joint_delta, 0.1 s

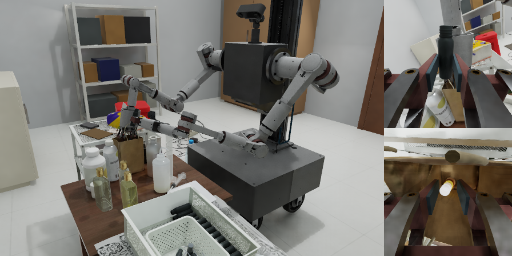R joints 151 -99 -94 -60 -3 109 97, 646 -170 126, 21 0 -98, -98 -4 -21, 30. L joints -119 -104 105 -82 -70 68 83, 622 -78 289, 15 -99 -7, -92 -11 -37, 22. Camera 1051 1022 672, -52 -78 -34, -83 55 0

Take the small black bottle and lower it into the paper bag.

R532496504469501556498499 L496502497506495502505493
